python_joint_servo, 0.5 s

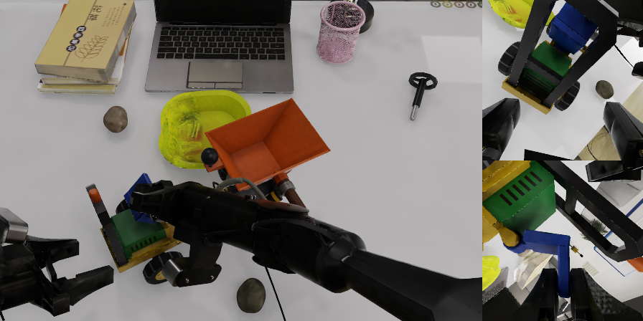R joints 41 100 -61 -50 -20 -83, 338 78 161, 50 76 -42, -34 62 71, 9. L joints 11 84 -28 -83 59 99, 261 165 117, 47 -73 -49, -60 -67 43, 75. Camera 6 -37 726, 56 -1 -83, -1 -100 0
right.servo_j([0.708, 1.748, -1.068, -0.881, -0.354, -1.447])
right.gripper.move(0.009)
left.servo_j([0.189, 1.473, -0.480, -1.448, 1.034, 1.734])
left.gripper.move(0.075)

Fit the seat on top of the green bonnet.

right.servo_j([0.848, 1.761, -1.182, -0.930, -0.004, -1.545])
right.gripper.move(0.000)
